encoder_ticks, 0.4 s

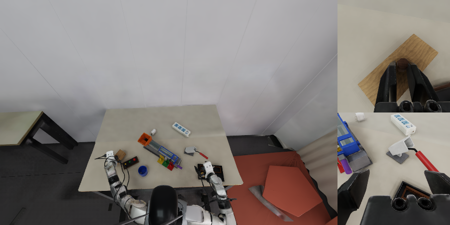R joints 9 -63 -22 -25 61 41 18, 290 -222 132, 79 38 -47, 43 -90 -1, 80. L joints -37 54 17 44 -19 48 -24, 363 420 67, 73 18 -65, 26 -96 3, 14. Camera -47 -39 1093, 65 4 -76, 3 -100 -3
2154,1334,1794,1763,2738,2509,2251,80,1622,2663,2240,2547,1831,2598,1771,14

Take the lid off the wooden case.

2154,1334,1794,1763,2738,2509,2251,80,1618,2659,2225,2571,1842,2575,1763,0
